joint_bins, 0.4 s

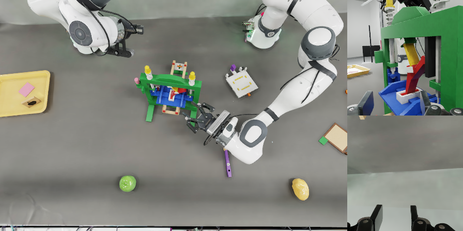R joints 21 -12 17 -129 43 90 42, 182 -145 344, -67 29 -68, -29 -95 -12, 36. L joints -159 -86 113 -75 -15 100 112, 501 71 190, -64 -77 1, -77 64 0, 60. Camera 827 39 1061, -32 -4 -95, 0 100 -4

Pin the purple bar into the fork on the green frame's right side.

120 105 116 93 162 148 134 108 128 128 128 128 128 128 128 180
